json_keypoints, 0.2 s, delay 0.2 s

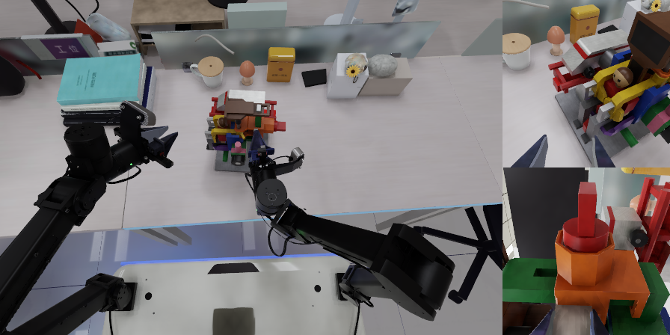R 357 -63 220, 99 10 0, 1 -1 -100, 25. L 352 145 260, 70 -59 -40, -60 -79 12, 30. Camera 32 -29 793, 39 -3 -92, -4 -100 1
{"right": {"points": [237.6, -75.0, 219.2, 356.8, -62.6, 242.0, 357.1, -63.3, 197.4]}, "left": {"points": [267.7, 215.4, 308.5, 336.8, 124.7, 263.4, 367.0, 164.6, 257.6]}}

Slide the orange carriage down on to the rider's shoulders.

{"right": {"points": [237.7, -75.0, 219.2, 357.1, -62.8, 229.7, 357.2, -63.1, 209.7]}, "left": {"points": [275.1, 153.7, 315.4, 328.6, 64.2, 251.1, 361.8, 100.4, 247.3]}}
